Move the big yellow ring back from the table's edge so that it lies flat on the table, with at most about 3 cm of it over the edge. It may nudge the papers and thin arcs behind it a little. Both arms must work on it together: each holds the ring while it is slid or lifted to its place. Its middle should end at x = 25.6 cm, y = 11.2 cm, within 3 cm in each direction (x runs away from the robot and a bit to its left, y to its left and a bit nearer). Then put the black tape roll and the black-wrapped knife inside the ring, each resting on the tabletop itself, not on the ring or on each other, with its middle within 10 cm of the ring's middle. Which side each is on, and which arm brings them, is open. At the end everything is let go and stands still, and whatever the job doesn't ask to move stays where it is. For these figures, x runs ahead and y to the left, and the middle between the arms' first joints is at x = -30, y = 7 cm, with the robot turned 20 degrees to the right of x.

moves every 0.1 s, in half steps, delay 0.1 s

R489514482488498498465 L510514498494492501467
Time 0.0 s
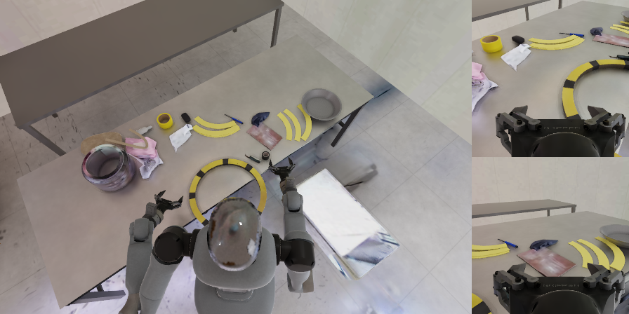C563 R559821412491528596600499509103e567812253 L413818362526558577595499469102e408769213

R477526464476496496465 L521528497486484502466
R467526450472496496474e540488488 L535528499484482500475e490510511
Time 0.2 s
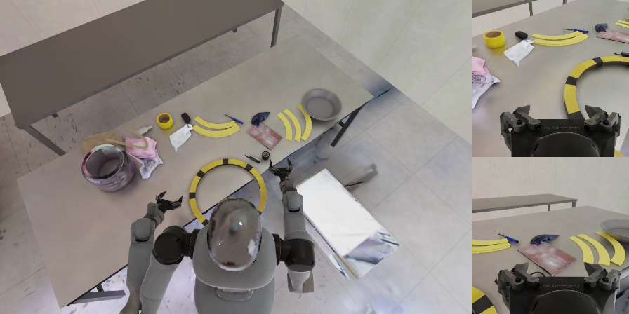C563 R558824409491534593599499510085e568811252 L413821362522562576596499473085e408770213

R464528446470496495492e591476498 L536526500484480500493e451486519
R470522459479494495500 L531522497488488500500
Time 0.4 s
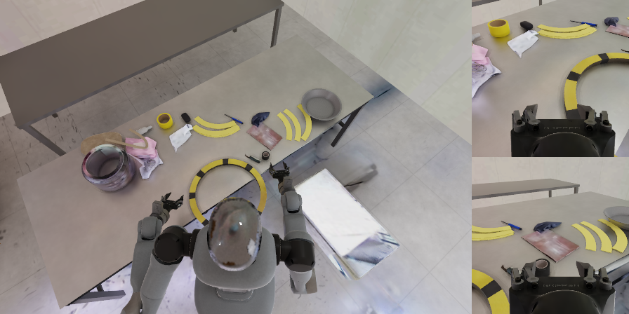C563 R555827404491544589599499510069e573810252 L415824362516566574598497481069e407771215

R470520461479492493500 L533524495488490500500
R467528452471494493500e700408582 L529532494484482501500e394470558
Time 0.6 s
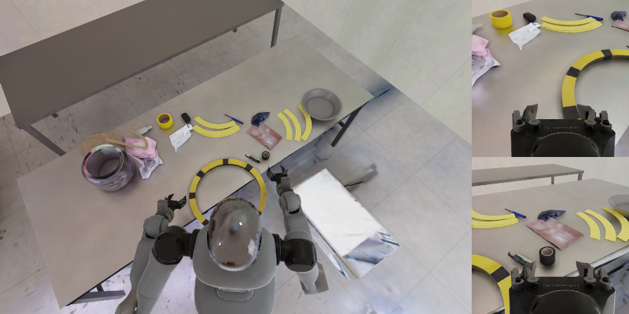C563 R552829400490551585599500512068e586805253 L418826361512569571599497486069e400768217

R474524460475492490500e648422576 L530526492486488502500e417480554
R472522459477492490500e600432576 L531524495488490502500
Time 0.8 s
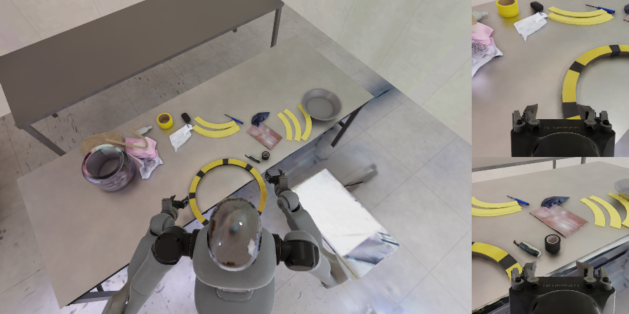C563 R549832395490560579599500513068e602798260 L420830360507573568600497493069e391766223

R465530450471494493500 L529530498486482502500
R473518463479492493500 L529522498488488498500e460526565
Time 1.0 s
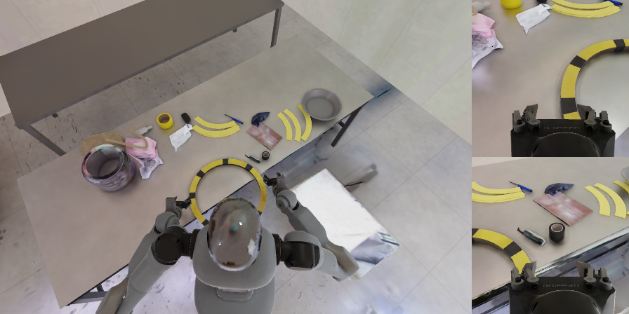C563 R546835390490568573599499514068e611792268 L422833360502577564600498499069e386768228

R476514472483494495500e535462560 L526518500490490498500e475530559
R477522466480496497500 L518522499488488502500
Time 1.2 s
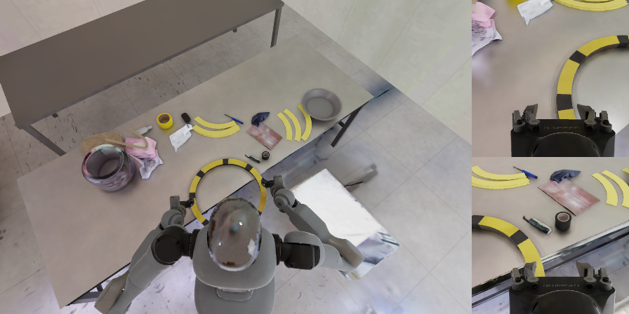C563 R544837386490574567599499517068e616788274 L424835359499580561600498504069e383771235

R478516472483494495500 L524522500490490500500
R481514477486496496500e515478547 L518516501492490499500e495530544
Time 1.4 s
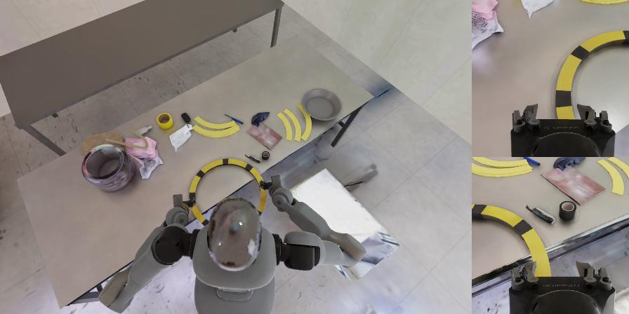C563 R542840382490579561598499518068e618785279 L426837359496582557600499508069e383776240

R488510484490498496500 L514516498492492499500e485518546
R490510484490498498500 L510512502496494501500
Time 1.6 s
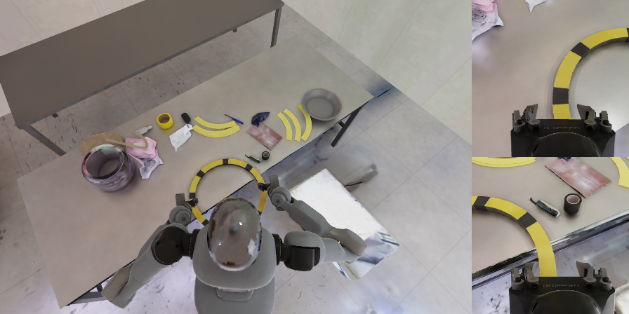C563 R540841380490581557598499519068e619784283 L428839358495584554599498512069e383779244

R490508486492498499500e508484530 L510512500496494501500
R493506493494498497500e513478532 L508510499496494499500e477500541
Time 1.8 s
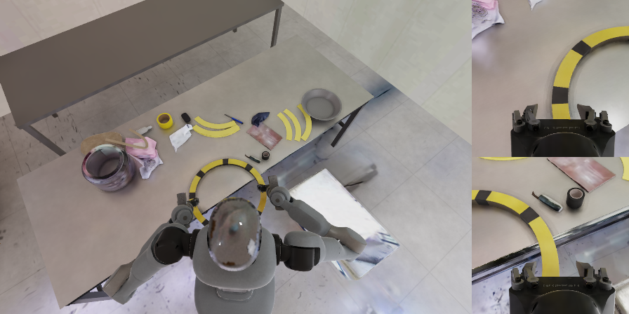C563 R539842378490584554598499520068e619783286 L429840358493584553599499514069e382781247

R497506493494498497500 L508508501496496499500e462486551
R497506493494500499500 L502506500496498501500
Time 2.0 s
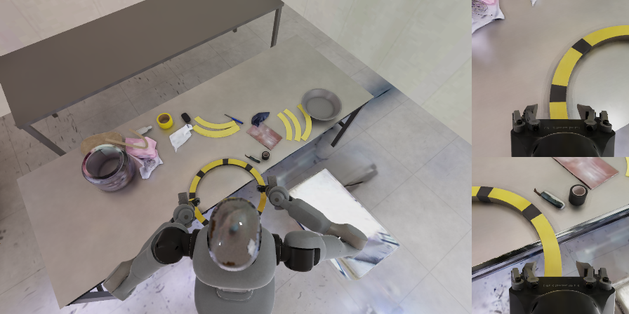C563 R538842377490585552598499520068e620781288 L430841358492585552599499517069e381781250

R497506491e510480526 L506506499496498501500
R495506493494500499500e513472532 L506508499496496501500e480494537
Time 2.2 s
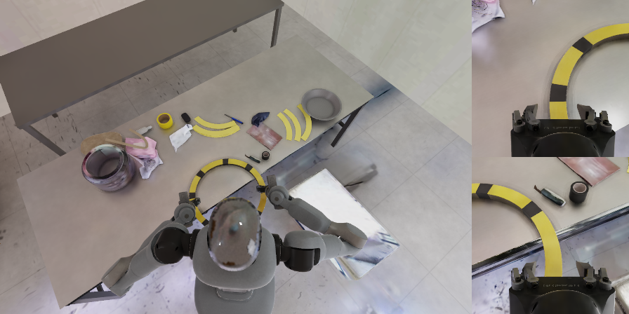C563 R538843376490586551598500520068e621780290 L430841358491586550598500517069e379781254

R501504496 L506506499e465480545
hold
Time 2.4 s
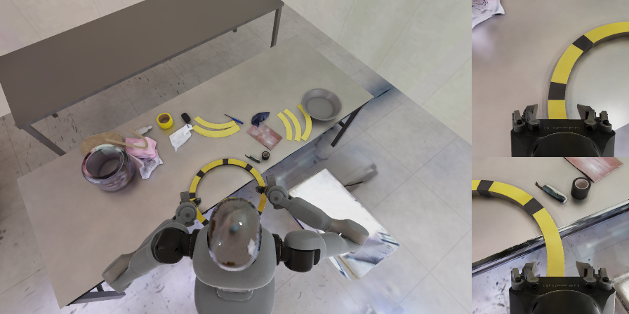C563 R537843375490587549598500520068e622778293 L431842358490587549598500519069e377781257

Re505490507
Re505490507
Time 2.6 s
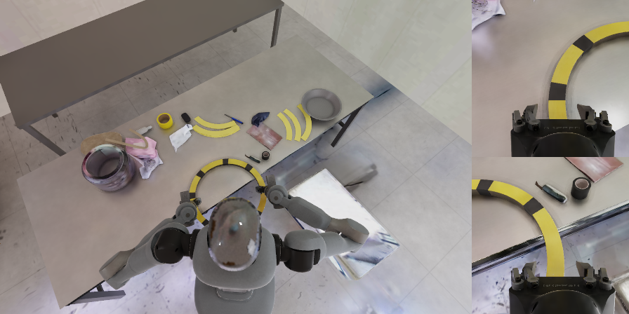C563 R537843375490587548598500520068e622777294 L431842358490587549598501519069e375779260

hold
hold
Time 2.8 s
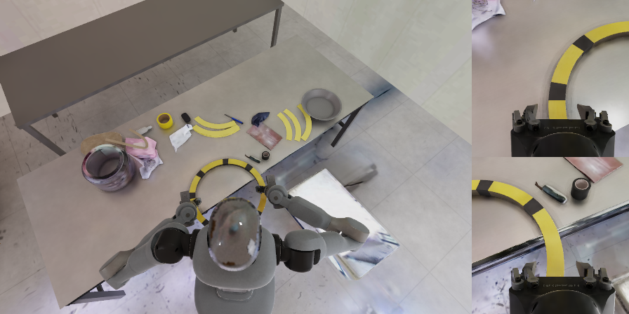C563 R537843376491587549598499520068e622777294 L431842358490587549598501519069e375779260

hold
R500512502 L499514504
R499524504 L501528508
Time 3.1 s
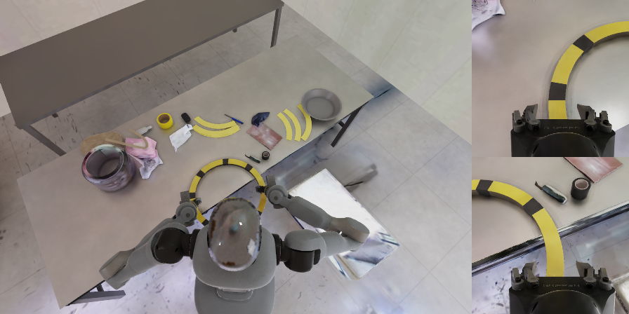C563 R537844376491587549598499520068e622777294 L431842358490587549598501519069e376780260

R499534506e505486519 L499536508e482486526
R497534504e506480525 L499532506e477482531
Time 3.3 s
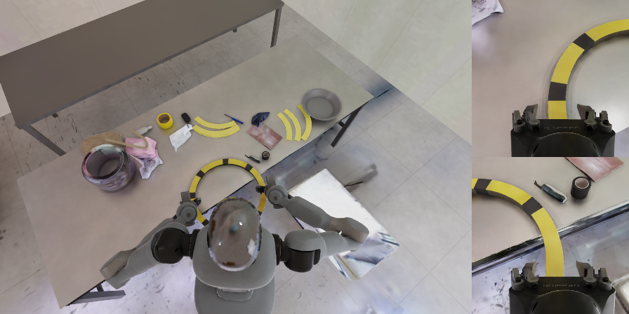C563 R537846376490587549598500520068e622776295 L431845359490587549598500519069e375780261

R503526507 L497528506
R503520507 L501522506
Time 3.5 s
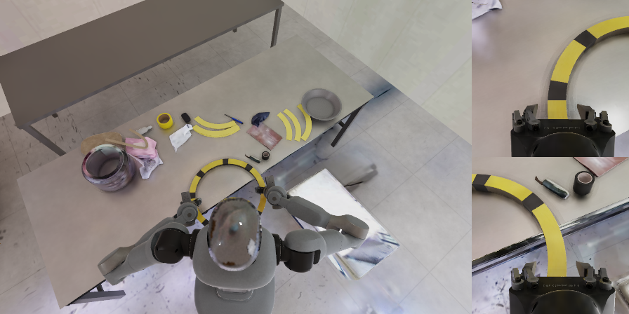C563 R537849377490587548598500520068e622775297 L431848359490587549598501519069e373778264

R499514504 L499516504
R500512502e507478521 L499512504e490490515
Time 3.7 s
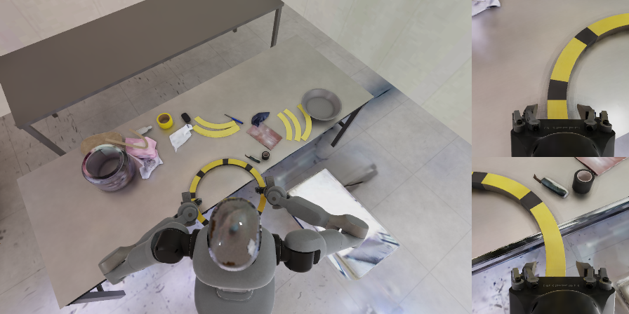C563 R537851377491587548598499520068e622775298 L431850360490587549598501519069e373778264

R500512502e508474526 L499512504e487488518
R505510505 L499512504
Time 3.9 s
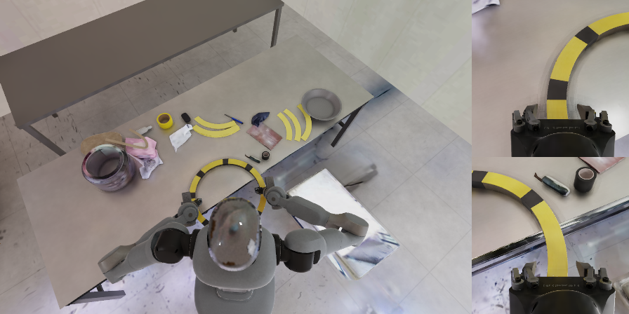C563 R537853377490587548598500520068e623773299 L431852360490587549598501519069e373778265

R501510504 L502512502
R500512502 L499510504
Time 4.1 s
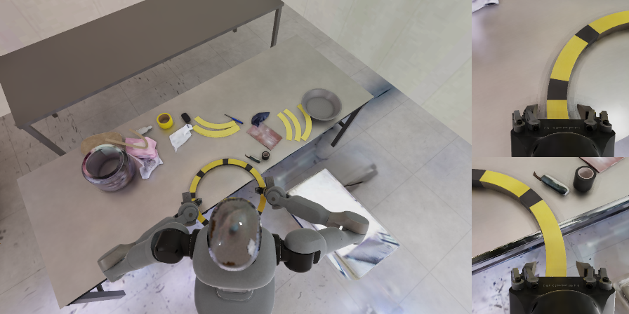C563 R537854378491587548598499520068e623772301 L430853360490587549598501519069e372778266

R498510502e501486516 L501508504
R500506500e504484515 L502506502
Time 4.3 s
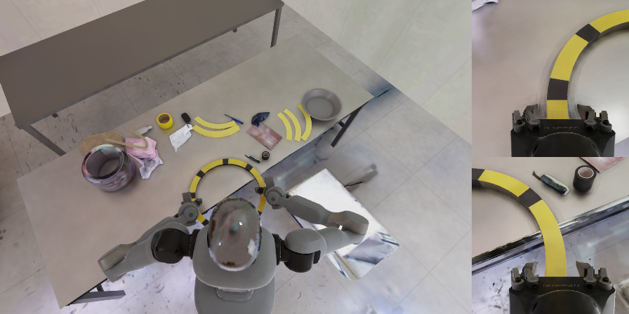C563 R537855378490587548598499520068e623772301 L430854361490587549598501519069e372778267

Le493494505
Le493492505
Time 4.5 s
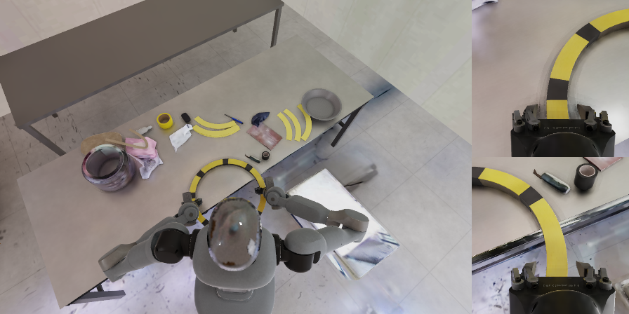C563 R537855378490587548598499520068e623771303 L431854361490587549598501519069e372778267

hold
hold
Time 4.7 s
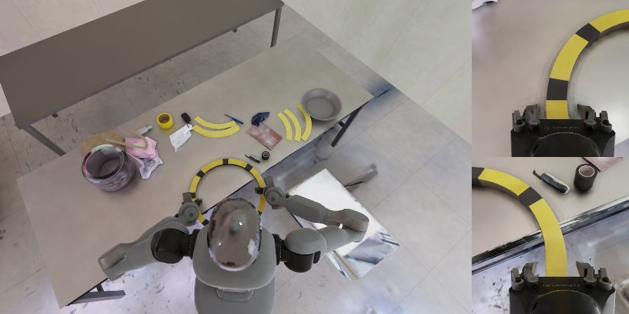C563 R537855378491587548598499520068e623771303 L431854361490587549598501519069e372778268

hold
R500500500500500500460 L500500500500500500460
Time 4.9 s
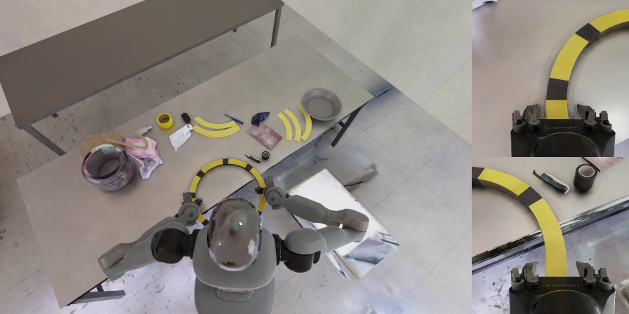C563 R537855378491587548598499520068e623771303 L431854361490587549598501519069e372778268

R500500500500500500460 L500500500500500500460
R500500500500500500460 L500500500500500500460
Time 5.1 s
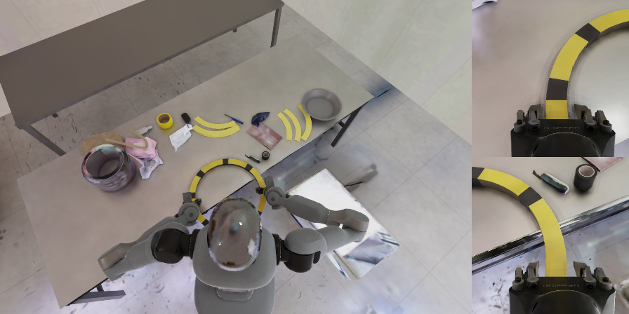C563 R537855378491587548598499520049e623771303 L431854361490587549598501519049e372778268

R500500500500500500460 L500500500500500500461
R500500500500500500465 L502498500500500498466
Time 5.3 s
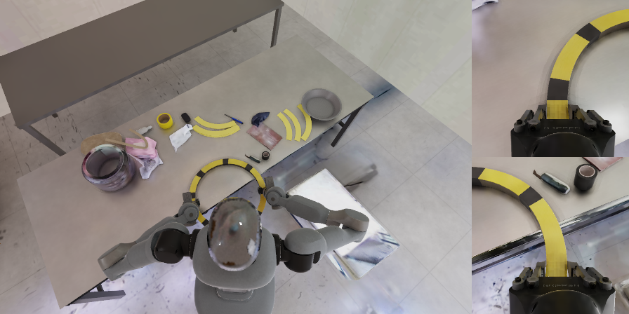C563 R537855378490587548598499521036e623771303 L430854361490587549598501519035e372778268

R500500500500500500465 L502498500500500498466
R500500500500500500465 L502500500500500500466
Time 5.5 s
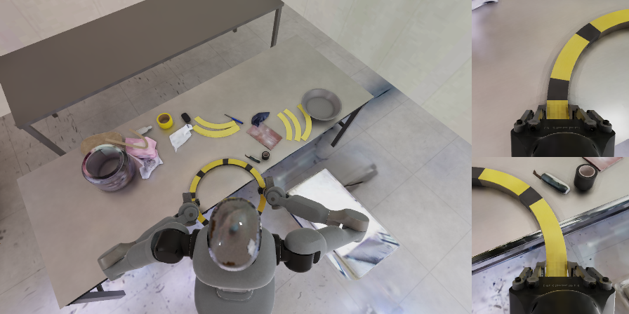C563 R537855378490587548598499521036e623771303 L430854361490587549598501519035e372777268

R498486502 L500486502
R497472506 L497472504
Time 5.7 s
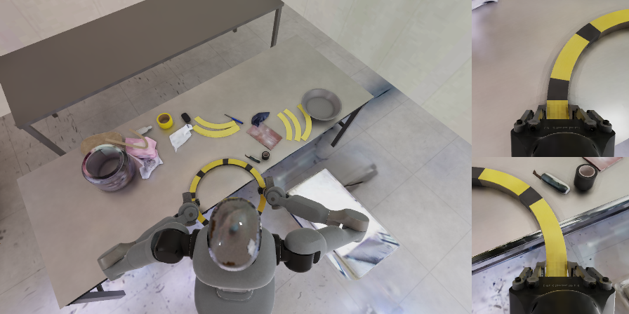C563 R537855378491587548598499520036e623770303 L431854361490587548598501519035e372777268

R476470527 L478468527
R456470550 L458472550
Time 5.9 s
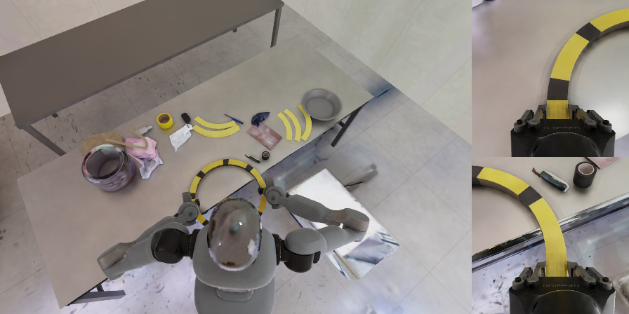C563 R537854377491588547598499520035e623771304 L430853360491588547598500519035e371777268

R446478562e461508567 L445482564e471462530
R444486564e458502572 L444488564e471460532
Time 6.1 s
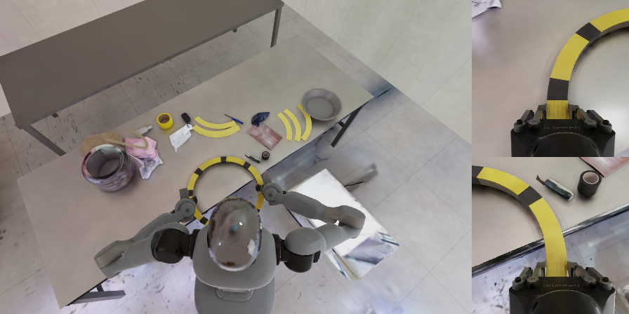C563 R533852382491588547598499520035e620772309 L426851365491588547598500519035e369774270

R443488566 L442490564
R444488564 L442492564
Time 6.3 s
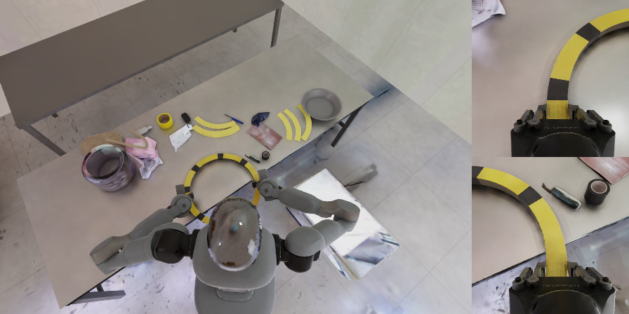C563 R528852387491588547598499520035e616773315 L421851370491588547598500519035e366770274

R444488562 L444492562
R442488564e450494563 L444490564e481464531
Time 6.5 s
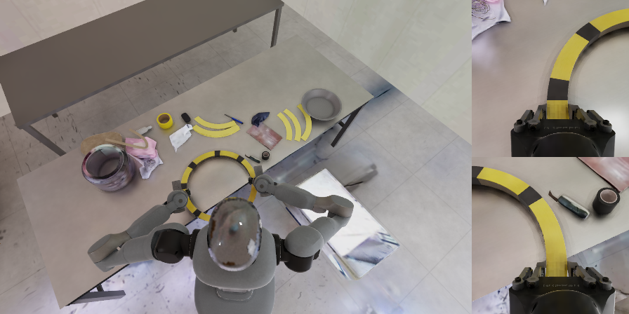C563 R523852393491588547598499520035e611774321 L416851376491588547598500519035e365768276

R442486564e449488565 L441490566e478460535
R444486564 L442492564
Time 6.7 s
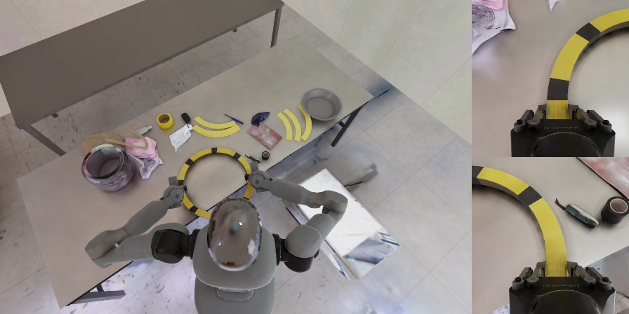C563 R517852398491588547598499520035e606774326 L411851381491588547598500518035e363765279

R442490560 L442494562
R444490558 L444492558
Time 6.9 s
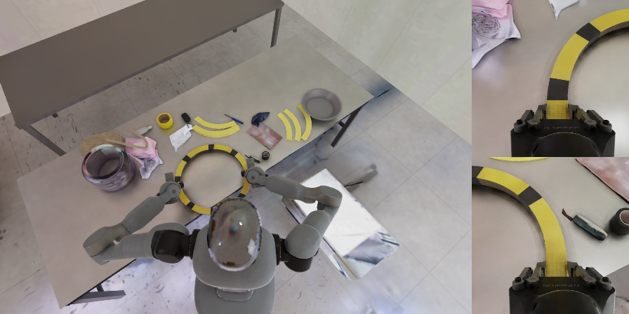C563 R513852404491588547598499520035e601774332 L406851387491587548598500518035e362763282

R461486543e467478541 L461488543e488468526
R468486536e474470538 L466488535e486464526
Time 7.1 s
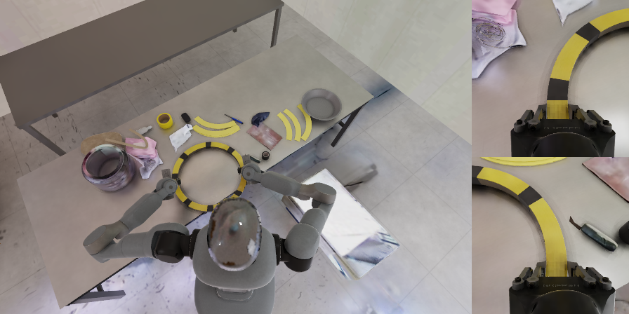C563 R508852408491588547598499520035e596774335 L402851391491588547598500518035e362762284

R468488536 L468492536
R468488534 L468492536
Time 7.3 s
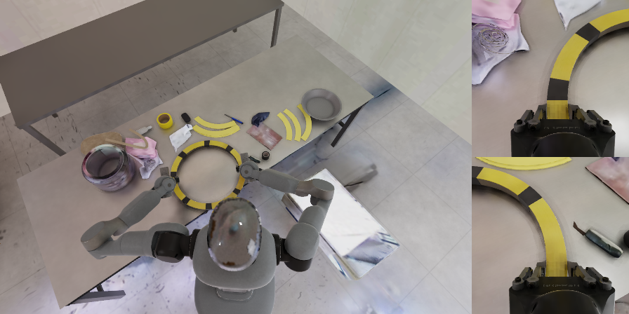C563 R506852411491588547598499520035e594771339 L399851394491587548598500519035e361759286

R474488526 L473492528e494480515
R479494521e482478524 L478496523e493478517
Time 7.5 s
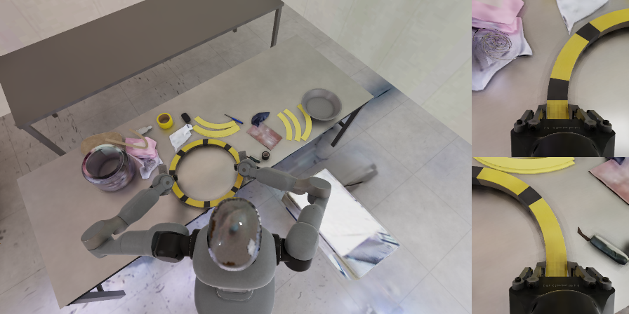C563 R503852413491588547598499520035e591771341 L397851396491588548598500519035e361759287

R481496519e486474524 L481498521
R485496518 L485500518
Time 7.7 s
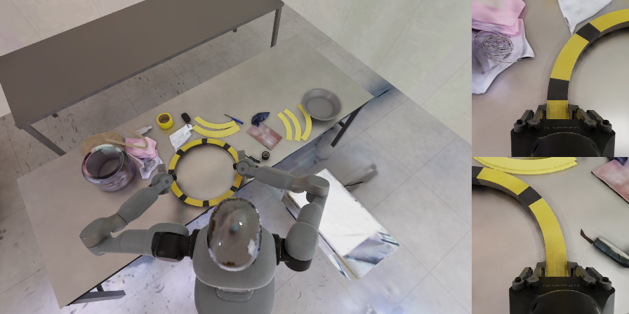C563 R502853415491588547598499520035e589769343 L396852397491588547598500519035e360757289

R485496516 L485500516
R488494510 L488498514e495484509
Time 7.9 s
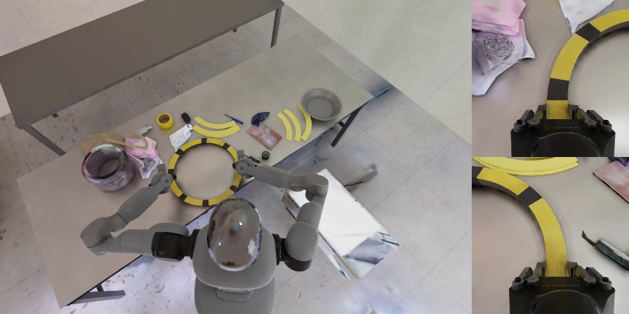C563 R501854416491588547598499520035e588768344 L395853398491587548598500519035e360757289

R491496509 L490498511e494482511
R491498507e496482512 L491500509
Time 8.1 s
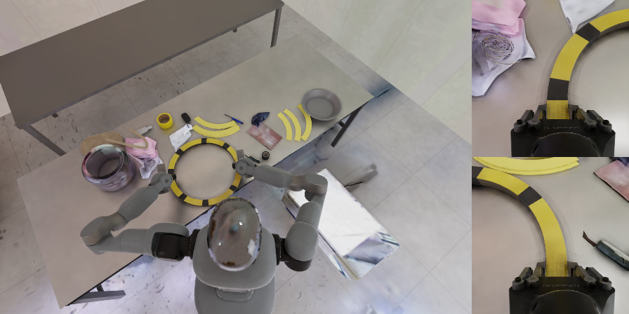C563 R501854416491588547598499520035e588768344 L395853399491587548598500519035e360757290

R491502505e496482514 L491504509
R493498507 L493500509
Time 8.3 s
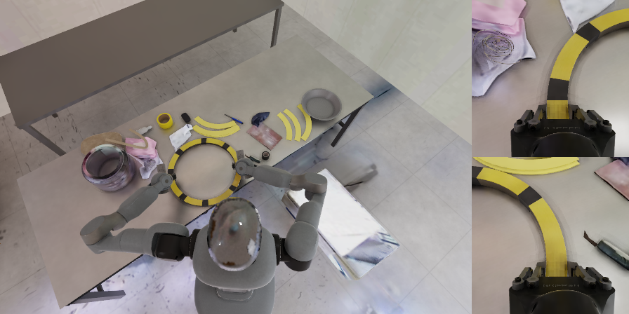C563 R501855416491587548598499520035e588767345 L394854399491587548598500519035e360756291

R493498505 L493496507
R493496503 L493496505e495488503
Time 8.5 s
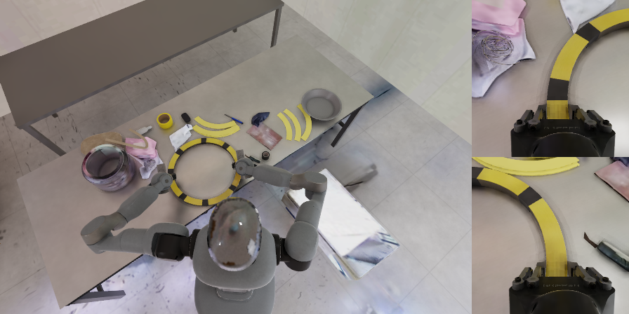C563 R501855417491587548598499520035e587766346 L394854399491587548598500519035e360757291

R494496501 L493496503e495488503
R494498501 L493496503
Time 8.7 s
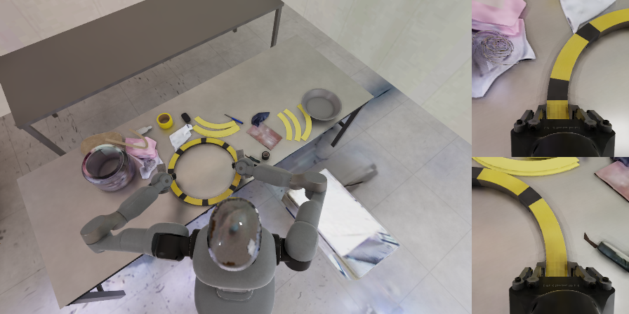C563 R501855417491587548598499520035e587766346 L394854400491587548598500519035e360756291

R494498501 L493496503
R494498501 L495496503
